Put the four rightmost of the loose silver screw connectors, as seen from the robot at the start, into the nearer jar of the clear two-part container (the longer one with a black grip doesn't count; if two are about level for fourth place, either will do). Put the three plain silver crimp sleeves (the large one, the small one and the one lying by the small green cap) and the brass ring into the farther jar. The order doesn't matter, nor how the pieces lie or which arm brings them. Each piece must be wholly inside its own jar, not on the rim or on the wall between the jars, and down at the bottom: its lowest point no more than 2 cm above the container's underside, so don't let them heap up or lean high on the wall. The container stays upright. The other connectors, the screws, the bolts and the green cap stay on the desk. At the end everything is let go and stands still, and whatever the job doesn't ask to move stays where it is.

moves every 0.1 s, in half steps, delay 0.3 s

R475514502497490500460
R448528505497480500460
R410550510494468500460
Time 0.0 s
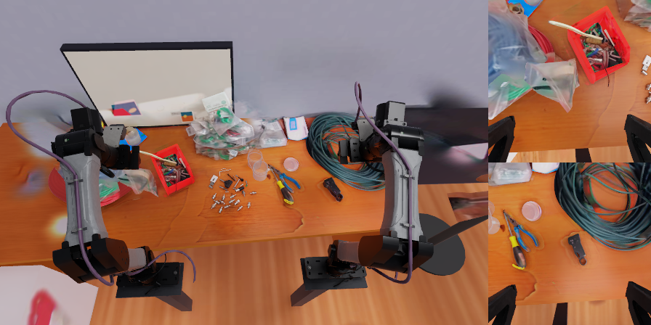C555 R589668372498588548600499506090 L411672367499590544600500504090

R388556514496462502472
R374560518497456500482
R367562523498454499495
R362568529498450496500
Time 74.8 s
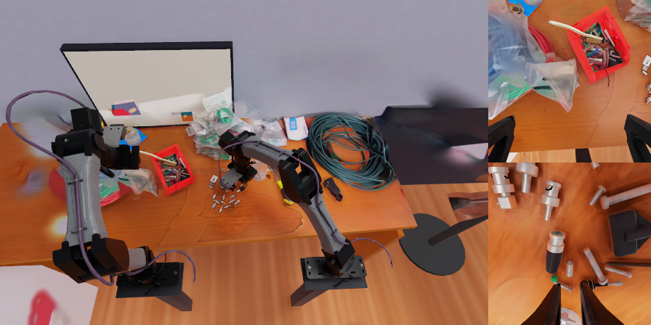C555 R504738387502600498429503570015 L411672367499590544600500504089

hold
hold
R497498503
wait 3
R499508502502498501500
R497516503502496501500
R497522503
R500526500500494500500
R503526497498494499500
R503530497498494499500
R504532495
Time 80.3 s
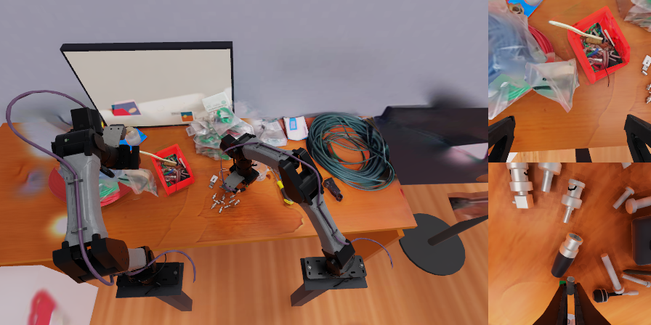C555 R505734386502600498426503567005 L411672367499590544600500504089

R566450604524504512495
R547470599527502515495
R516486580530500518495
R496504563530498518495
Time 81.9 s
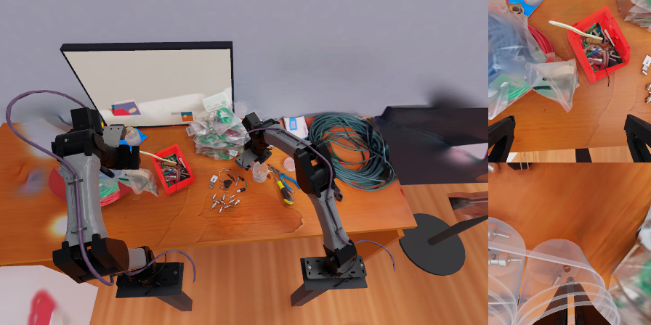C555 R516736412489598518431479570005 L411672367499590544600500504089

R495484515506502505495
R495484515506502505495
R494486513506500505495
R492486512506500505495
R494486510505500504495
R493488508
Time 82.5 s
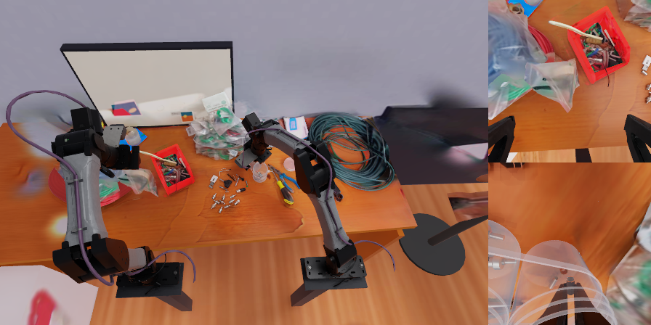C555 R515736413489597519432478570005 L411672367499590544600500504089

R495488506
R495488506
R495488506
R496488505
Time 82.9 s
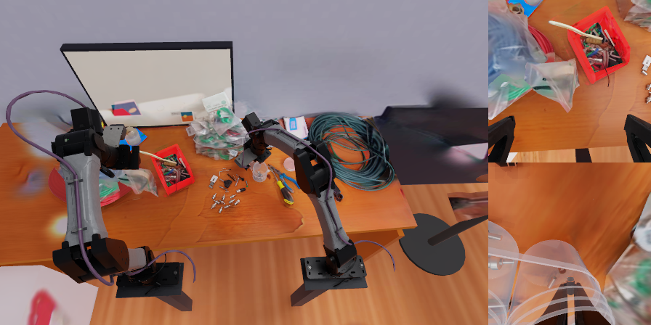C555 R515736414488597520432477569005 L411672367499590544600500504089

R496490505
R497494503
R499494502
hold
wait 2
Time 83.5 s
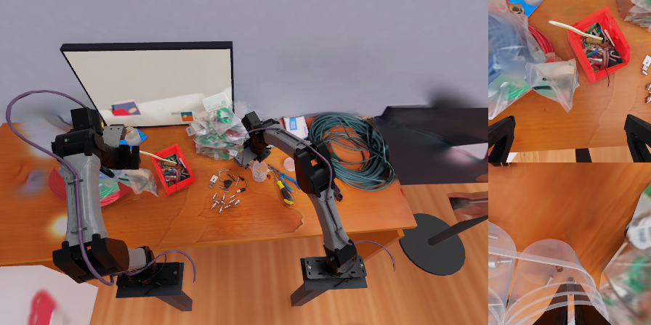C555 R514735415487597521432476569005 L411672367499590544600500504089

R501498498500500500514
R501498498500500500506
hold
hold
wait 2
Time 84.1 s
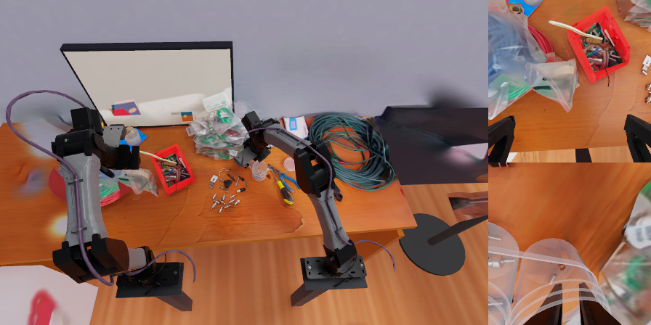C555 R514734415487597521432475569011 L411672367499590544600500504089

hold
R504472493
R506444490
R501402477
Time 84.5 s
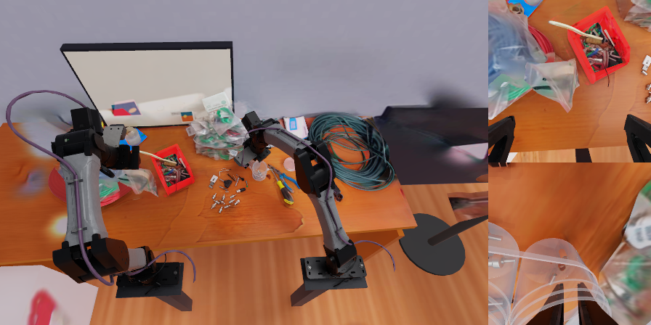C555 R514734415487597521432476569011 L411672367499590544600500504089

R492362469502496501500
R452382443500494503515
R413422414496490502515
R381474387489486498509
R369504385484486497500
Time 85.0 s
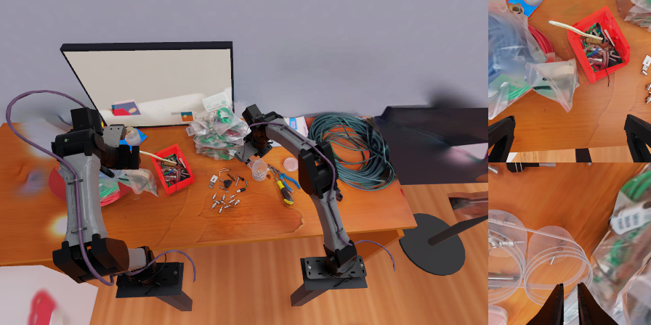C555 R514718413485596524432473568017 L411672367499590544600500504089

R376518396485490495500
R384534408485494495500
R400572420485496493500
R411600426485496490500
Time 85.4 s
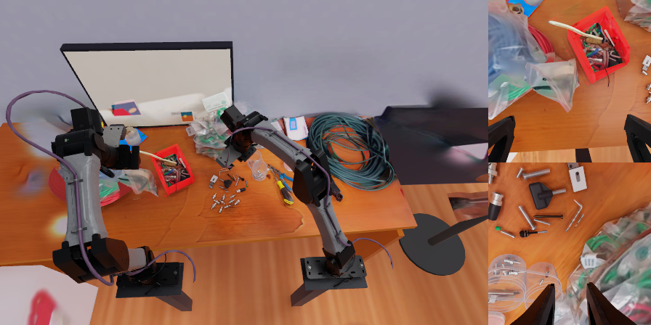C555 R494711398480596521425472560025 L411672367499590544600500504089

R440618451488496490500
R457624476492496491500
R474610493495498493500
R483600498497498495500
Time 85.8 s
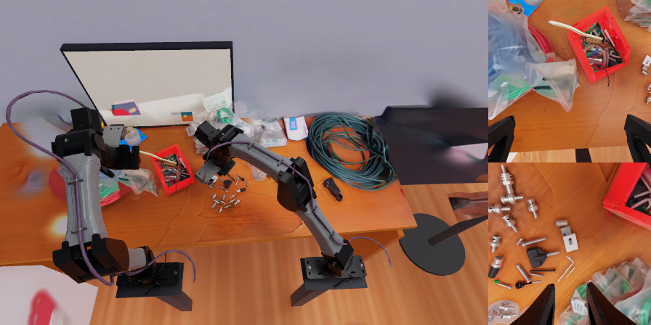C555 R477718385481597514421476556025 L411672367499590544600500504089

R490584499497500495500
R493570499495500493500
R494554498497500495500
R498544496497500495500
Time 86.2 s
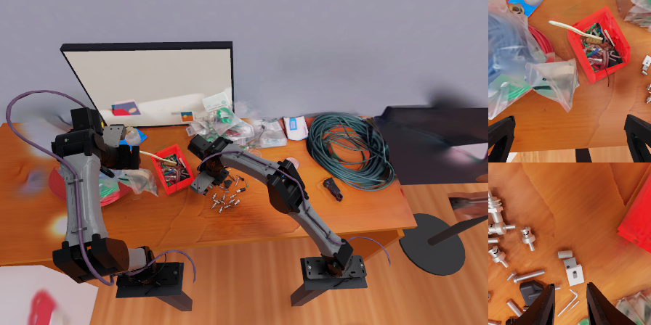C555 R473730383482598512419479555025 L411672367499590544600500504089

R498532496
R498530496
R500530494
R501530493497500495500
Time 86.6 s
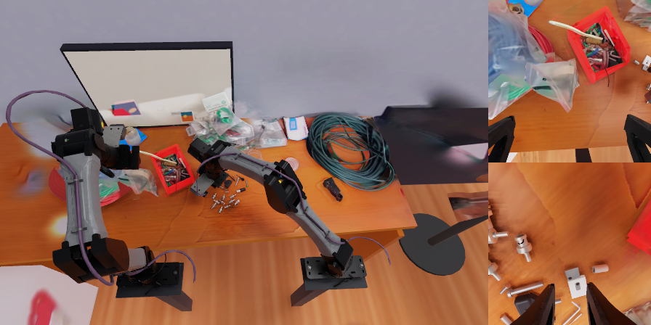C555 R472734383483598512419479555025 L411672367499590544600500504089

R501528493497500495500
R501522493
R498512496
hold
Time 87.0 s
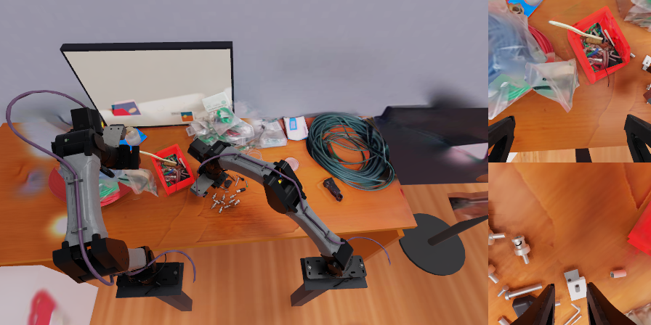C555 R472736383484598511419480555025 L411672367499590544600500504089

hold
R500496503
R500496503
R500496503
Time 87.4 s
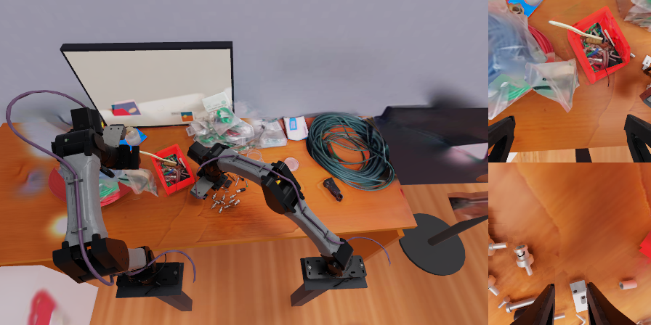C555 R472738382485598510419482555025 L411672367499590544600500504089

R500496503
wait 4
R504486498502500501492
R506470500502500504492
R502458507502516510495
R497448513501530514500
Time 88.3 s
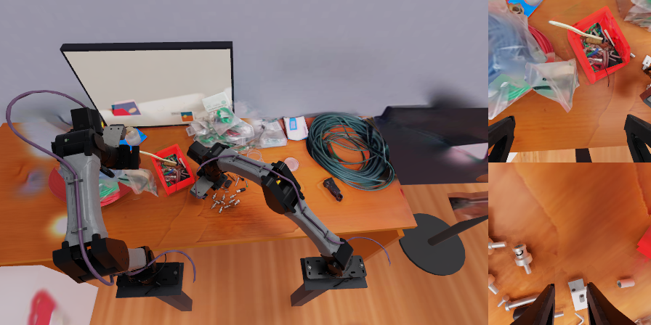C555 R472738382485598510419482555023 L411672367499590544600500504089

R489444525497558521500
R482440537496582529500
R472444547491604538500
R471458552488618542500
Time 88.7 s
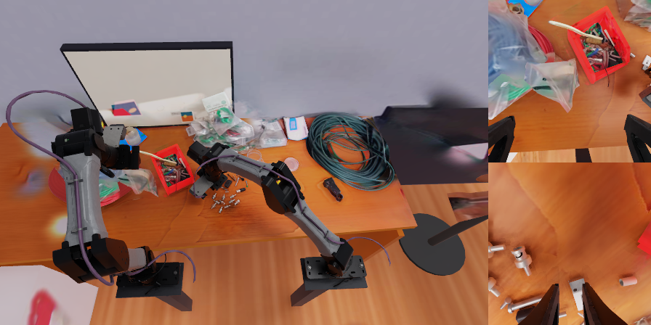C555 R472738382485598511426482564018 L411672367499590544600500504089

R474478554481630547500
R475492557477634549500
R473506553475632550500
R474522549473628550500
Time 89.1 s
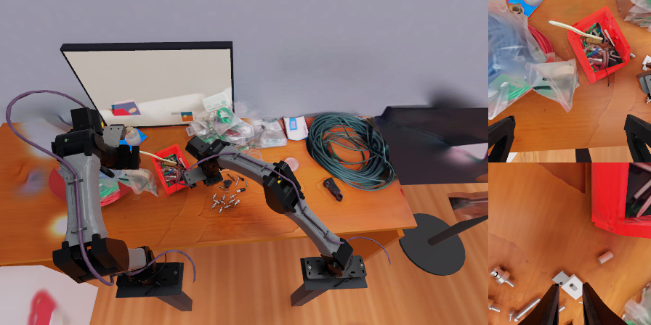C555 R467732387477596517471477593018 L411672367499590544600500504089

R480534538474612546500
R485540532475600542500
R489532528483572533500
R487518528492548525500
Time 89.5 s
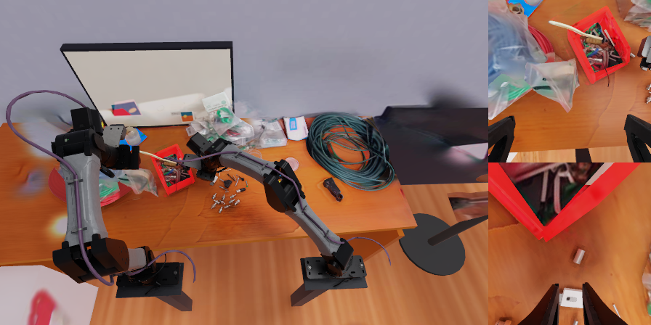C555 R464733393470593522527486595018 L411672367499590544600500504089

R489506525497528519500
R493504520500516513500
R497506516501508508500
R501506514500506506500
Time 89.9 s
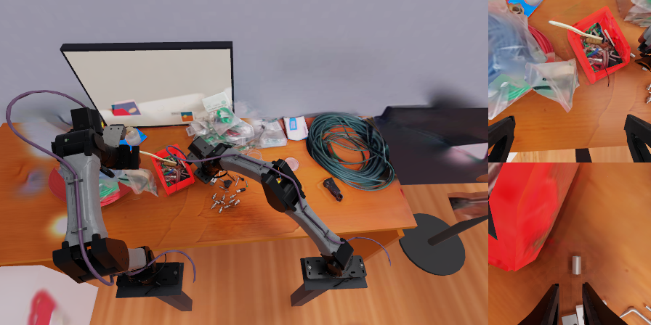C555 R462738395467591525560499580018 L411672367499590544600500504089

R501508514
R502508513
R502508510
R500506506
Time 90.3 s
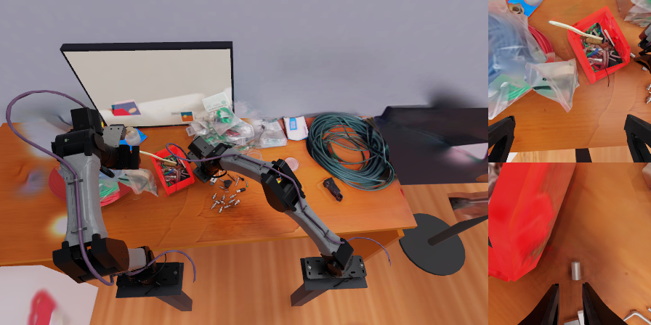C555 R462737395466590526562501578018 L411672367499590544600500504089

hold
R496498499
R497498497
hold
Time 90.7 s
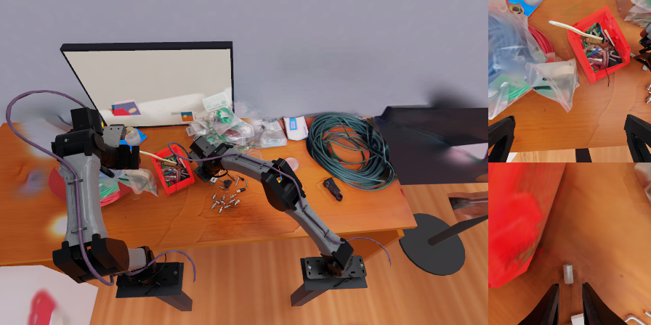C555 R463739397466590527564501577018 L411672367499590544600500504089

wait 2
R497508497501494498500
R494516498503492497500
R491522498504490495500
R491522498504488495500
R493514502505490497500
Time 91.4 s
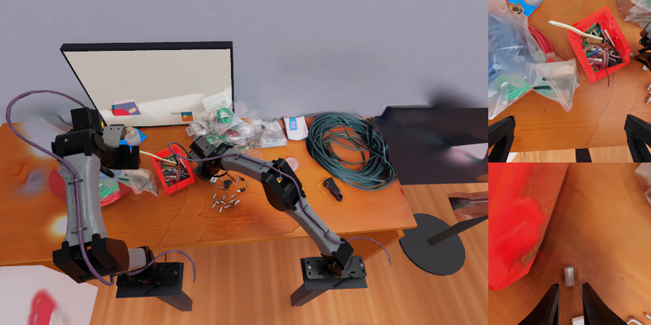C555 R462739397465590527563502578018 L411672367499590544600500504089

R490504505506492500500
R489504506506494502500
R489506506504496501500
R490508505
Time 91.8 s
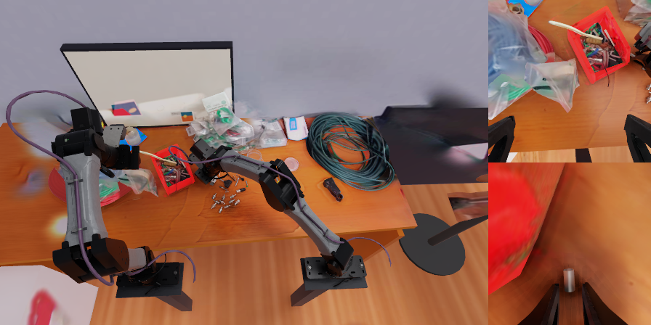C555 R463743397466590526561500579018 L411672367499590544600500504089

R493508502
R496508502
R497508500
R497508500
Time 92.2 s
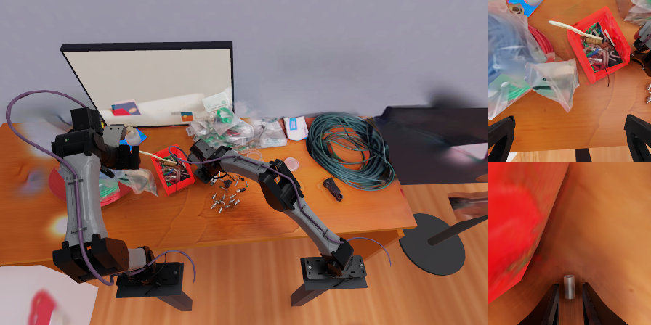C555 R461743398464589527561500579018 L411672367499590544600500504089

R498508499
R500508497
R503508497
R503508497
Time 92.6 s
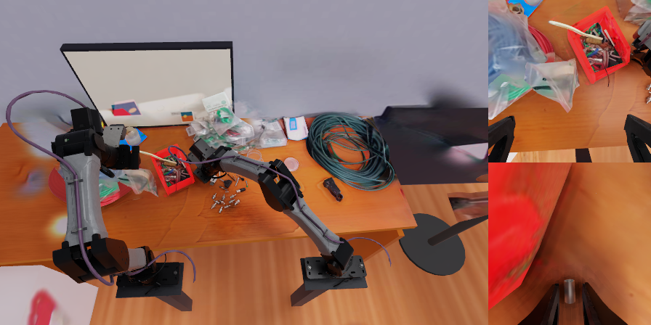C555 R461743398464589527560500580018 L411672367499590544600500504089

R504508495
R504508495
R504508495500500497481
R502508494500500497481
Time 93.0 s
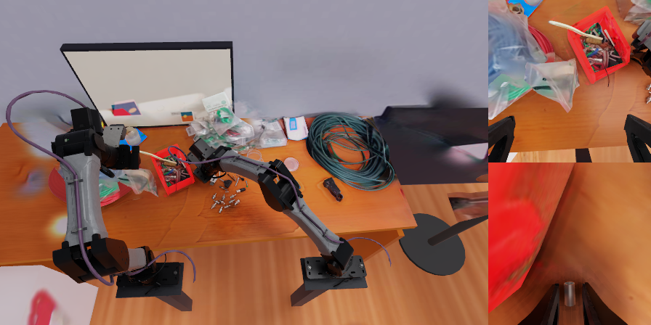C555 R460743398464589528560499580018 L411672367499590544600500504089

R505508497500500497493
R505508497500500497493
R505508497498500496493
R507508498
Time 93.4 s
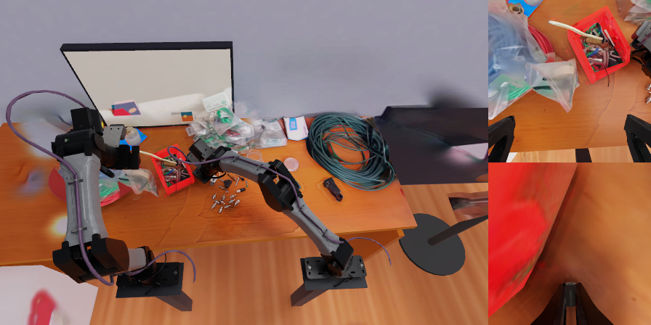C555 R460743398463589527559499581007 L411672367499590544600500504089

R505506497
R505506497
R505506497
R505506497
R505506497
R505506497
R505506497
R511476494
R516446490500498497493
R527398484502488491493
R535350480505480488493
R562320492510470485493
R577292511518464489493
R609312533520456486493
R635346555521452481493
R655390565520448477493
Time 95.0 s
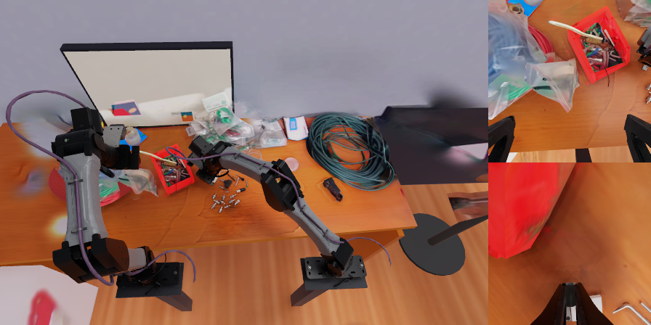C555 R467736393473594520549496587007 L411672367499590544600500504089

R660424559516444472493
R650440550511438472493
R632438545512436476493
R611440540512438484493
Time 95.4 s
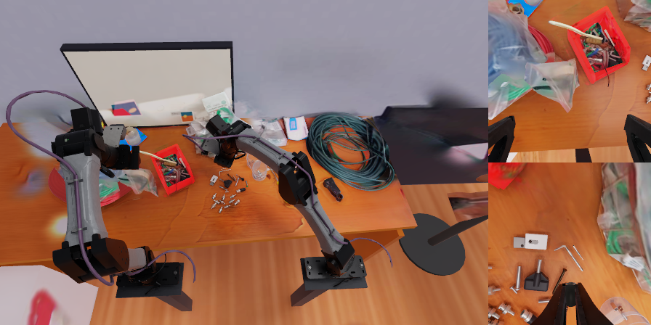C555 R491722402482597519525486596007 L411672367499590544600500504089

R598444537512440486493
R563458528511446491493
R537470521512452495493
R514484515511466499493
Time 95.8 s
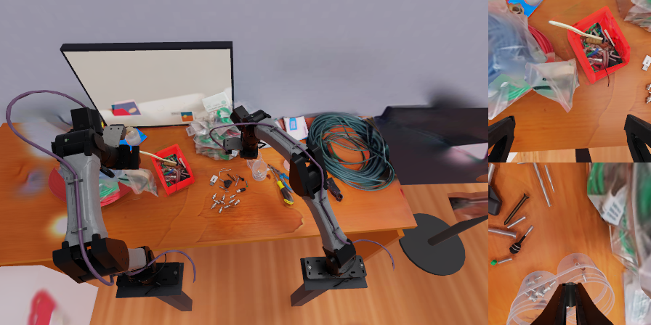C555 R509724408491599513499486599007 L411672367499590544600500504089

R501496511509478502493
R493496520510488506493
R490502523512496508493
R492514522509498508493
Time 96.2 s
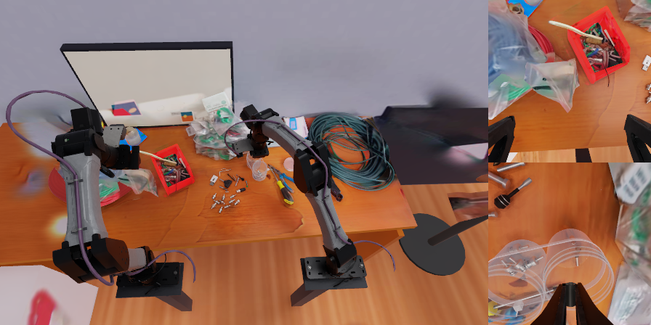C555 R517728410494599510476489596007 L411672367499590544600500504089

R493524520508500507493
R492514522508500507493
R493502520508502507493
R495490515508502507493
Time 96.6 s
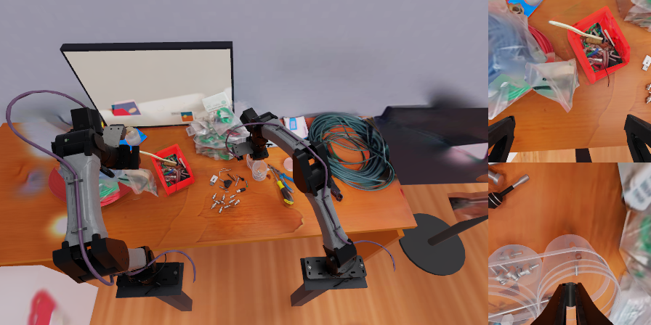C555 R516732411494599512474487596007 L411672367499590544600500504089

R498484511505502507493
R499484510505502507493
R499484510505502507493
R499482510505502507493
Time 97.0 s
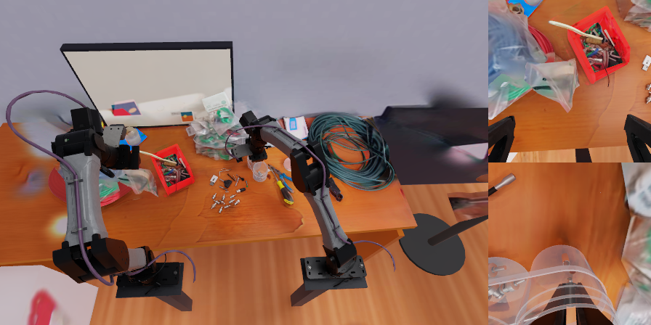C555 R515736413493599513474486595007 L411672367499590544600500504089

R498484509505502507493
R498484509505502507493
R498482509505502507493
R499480507505502507493
R500474506505502507493
R500476506505502507493
R500476506505502507493
R500476506505502507493
R500476506503502505493
R500476506503502505493
R500476506503502505493
R500474506503502505493
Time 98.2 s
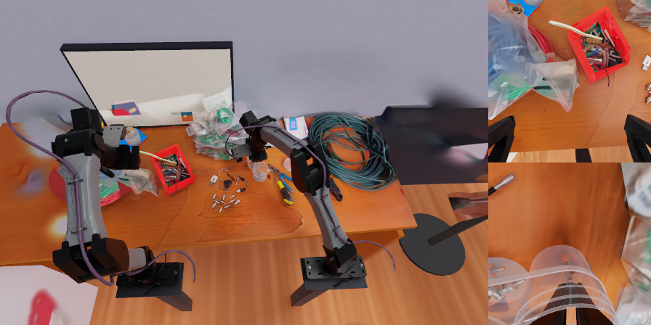C555 R515736413493599513474486595007 L411672367499590544600500504089

R500474506503502505493
R503462500503502505493
R504448495503502505493
R505438494503502505493
R504428495505502507493
R503440497505502507493
R500454500505502507493
R498468506506502508493
R496482507508502507493
R498482506506502508493
R499480504505502507493
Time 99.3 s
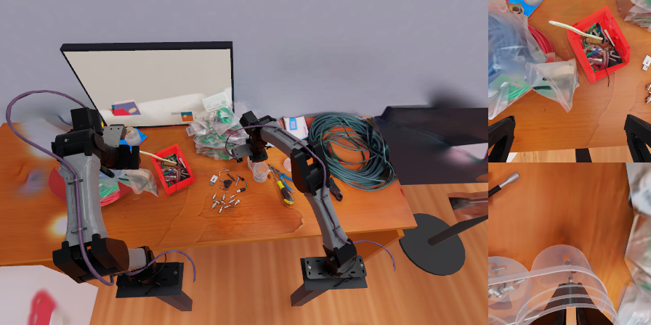C555 R516736412493599512474487596007 L411672367499590544600500504089

R500480503505502507493
R500480503503502505493
R500480503503502505493
R500480503503502505493
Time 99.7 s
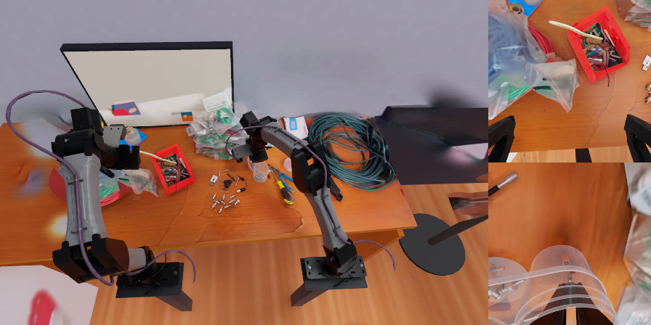C555 R516736412493599513474485595007 L411672367499590544600500504089

R500480503503502505493
R500480503503502505493
R501460498503502505493
R504440495503502505493
R504442495503502505493
R503442497505502507493
R503442497505502507493
R503442497503502505493
R503442497505502507493
R501442498505502507493
R499444502506502508493
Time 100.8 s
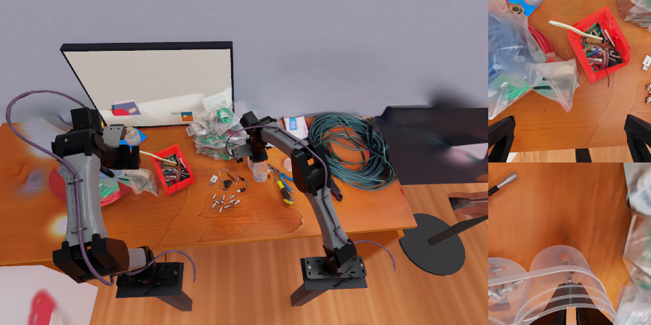C555 R516736412493599513474485595007 L411672367499590544600500504089

R496452507506502508493
R492468509506500508493
R492488509503500505493
R493498508
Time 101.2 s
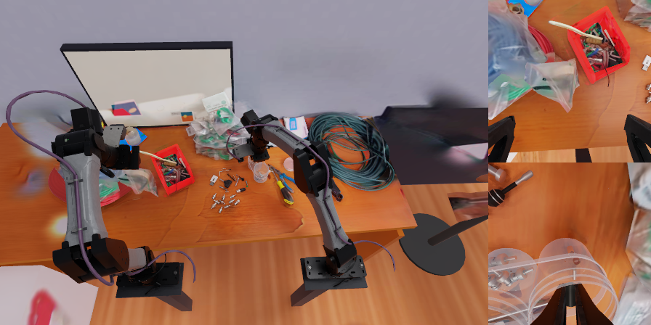C555 R517731410493599512474486595007 L411672367499590544600500504089

R493500508
R493500508
R495500506
R498502506
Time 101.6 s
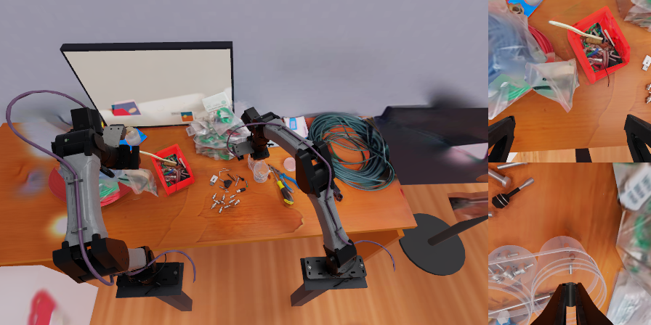C555 R516729410491599513474485595007 L411672367499590544600500504089

R500506503
R500506500
R500508500
R500508500
